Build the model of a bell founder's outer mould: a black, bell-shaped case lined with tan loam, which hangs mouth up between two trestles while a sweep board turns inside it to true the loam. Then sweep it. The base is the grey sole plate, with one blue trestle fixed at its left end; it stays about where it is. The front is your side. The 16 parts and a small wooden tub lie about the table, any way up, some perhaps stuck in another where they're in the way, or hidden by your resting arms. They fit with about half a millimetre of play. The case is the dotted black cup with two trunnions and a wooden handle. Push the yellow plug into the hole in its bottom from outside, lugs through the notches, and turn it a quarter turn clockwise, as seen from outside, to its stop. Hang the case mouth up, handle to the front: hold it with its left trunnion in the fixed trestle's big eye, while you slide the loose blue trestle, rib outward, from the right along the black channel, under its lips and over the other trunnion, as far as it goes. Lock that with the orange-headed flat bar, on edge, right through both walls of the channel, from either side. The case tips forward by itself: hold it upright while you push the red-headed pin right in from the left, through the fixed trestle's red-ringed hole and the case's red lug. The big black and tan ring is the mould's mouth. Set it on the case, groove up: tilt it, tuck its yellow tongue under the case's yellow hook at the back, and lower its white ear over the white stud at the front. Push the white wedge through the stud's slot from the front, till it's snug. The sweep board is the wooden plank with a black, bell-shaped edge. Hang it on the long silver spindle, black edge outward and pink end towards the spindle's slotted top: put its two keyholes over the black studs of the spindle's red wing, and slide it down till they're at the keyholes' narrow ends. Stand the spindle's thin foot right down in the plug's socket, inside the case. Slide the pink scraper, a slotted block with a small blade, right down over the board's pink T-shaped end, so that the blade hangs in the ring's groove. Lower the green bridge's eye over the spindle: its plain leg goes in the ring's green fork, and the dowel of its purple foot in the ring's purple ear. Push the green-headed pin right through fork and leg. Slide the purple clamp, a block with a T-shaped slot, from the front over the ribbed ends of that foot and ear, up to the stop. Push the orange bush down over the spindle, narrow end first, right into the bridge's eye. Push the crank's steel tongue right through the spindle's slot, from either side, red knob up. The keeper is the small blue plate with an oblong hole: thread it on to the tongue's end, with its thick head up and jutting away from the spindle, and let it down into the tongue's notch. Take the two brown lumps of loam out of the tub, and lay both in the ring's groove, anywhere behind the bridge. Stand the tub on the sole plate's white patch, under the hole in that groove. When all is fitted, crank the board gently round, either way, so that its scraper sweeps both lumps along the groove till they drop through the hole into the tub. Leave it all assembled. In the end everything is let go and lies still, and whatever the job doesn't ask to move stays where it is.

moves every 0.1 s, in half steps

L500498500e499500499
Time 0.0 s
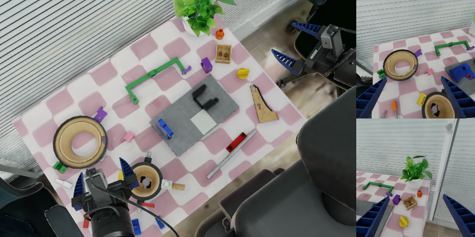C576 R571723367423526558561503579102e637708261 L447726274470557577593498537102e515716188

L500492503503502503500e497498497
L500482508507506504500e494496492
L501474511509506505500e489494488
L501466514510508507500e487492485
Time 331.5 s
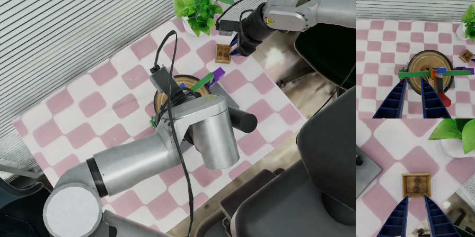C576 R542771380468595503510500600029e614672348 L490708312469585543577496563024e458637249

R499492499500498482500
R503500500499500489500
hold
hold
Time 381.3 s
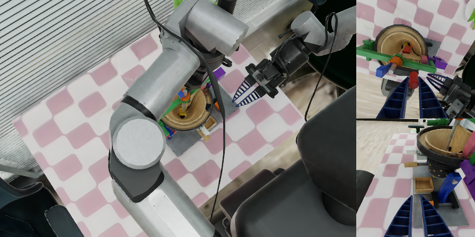C576 R541755327431549447437497578014e621661350 L510713330498600501555500584017e480639274

L508500494
L507500493
L508500491
L508500491
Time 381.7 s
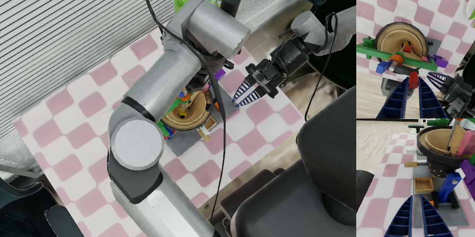C576 R541755327431549447437497578014e621661350 L511713329498600502555500584017e479638273

L507500493
L507500493
L507500490
L507500490
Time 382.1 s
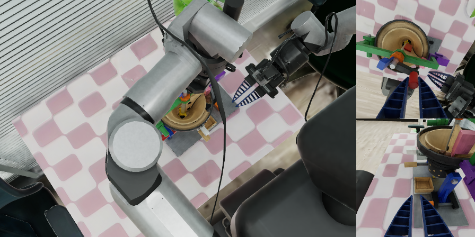C576 R541755327431549447437497578014e621661350 L512713327498600502555500584017e478638273

L507500493
L505500491
L507500490
L505500488
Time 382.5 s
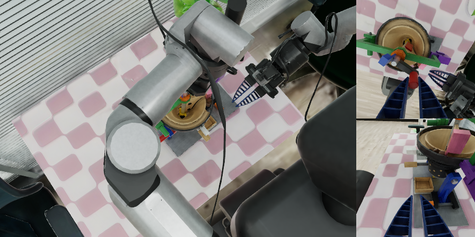C576 R541755327431549447437497578014e621661350 L512713326498600502555500584017e478638272

L505500491
L504500493
L504500490
L505500488
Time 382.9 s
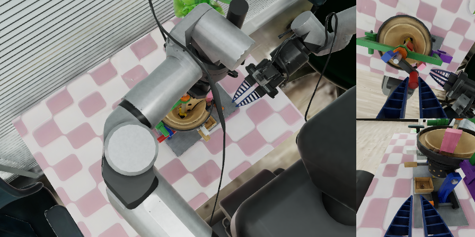C576 R541755327431549447437497578014e621661350 L513713324498600502555500584017e477637271

L504500490
L502500491
L502500491
L502500489
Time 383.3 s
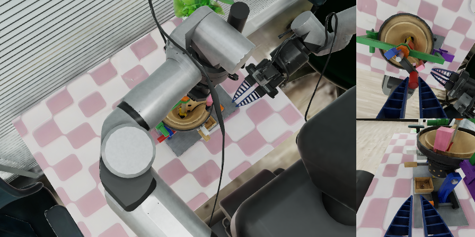C576 R541755327431549447437497578014e621661350 L513713322498600502555500584017e476637270

L501500490
L503500494
hold
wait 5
L501500499500500500520
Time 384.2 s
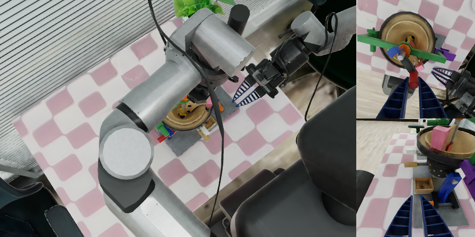C576 R541755327431549447437497578014e621661350 L513713321498600501555500584018e475637270

L501500499500500500520
L500500500500500500516
hold
hold
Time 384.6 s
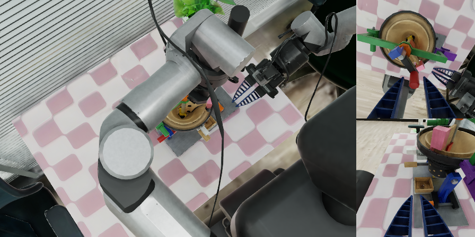C576 R541755327431549447437497578014e621661350 L513713321498600501555500584035e475637270

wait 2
R510492507 L501486501
R519484515 L501474501
R534468525 L499450501
R541452532 L499434501
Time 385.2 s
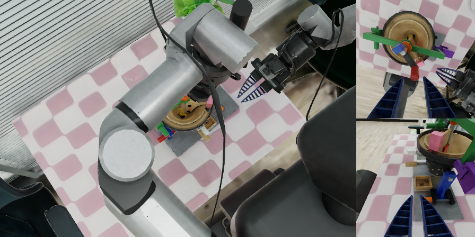C576 R546750331431549447437497578014e624657350 L513707321498600501555500584035e476634269

R549432539 L500420503
R550416540e557444482 L500414503
R541418535e554452479 L500370503
R530426530 L500332500
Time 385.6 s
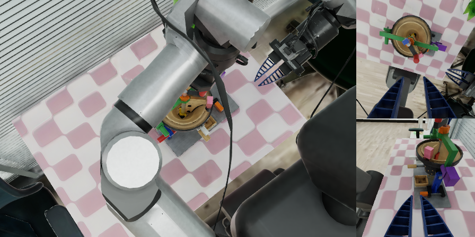C576 R555735338431550447437497578014e633647347 L513685320498600500555501584035e479626268

R515460513 L503388506
R503488506 L503464506
hold
hold
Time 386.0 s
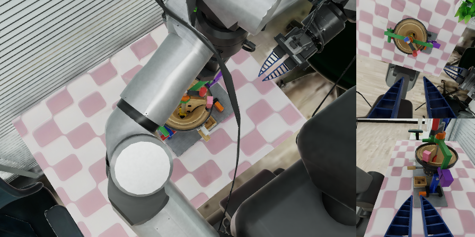C576 R556732339431550447438496578014e635644346 L514675321498600502555500584035e483620267

hold
hold
hold
hold
